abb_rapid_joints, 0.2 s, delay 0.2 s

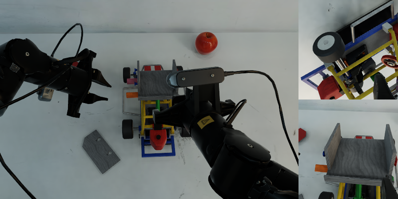R joints 49 87 -73 -51 41 67, 364 -45 273, 82 18 -54, 18 -98 -6, 21. L joints -8 105 -95 -30 64 -71, 423 130 202, 27 -50 -82, 86 -24 44, 25. Camera 97 23 684, 53 0 -85, -1 -100 0
T_ROB_R: MoveAbsJ [48.9,86.9,-73.4,-50.8,40.8,66.9], vmax, fine, tool0;
T_ROB_R: g_MoveTo 20.6;
T_ROB_L: MoveAbsJ [-8.1,104.6,-95.2,-29.8,64.2,-70.7], vmax, fine, tool0;
T_ROB_L: g_MoveTo 24.5;

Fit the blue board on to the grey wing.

T_ROB_R: MoveAbsJ [47.9,78.2,-71.4,-23.3,37.9,41.5], vmax, fine, tool0;
T_ROB_L: MoveAbsJ [-14.5,104.7,-89.2,-11.5,64.1,-71.0], vmax, fine, tool0;
T_ROB_L: g_MoveTo 57.6;
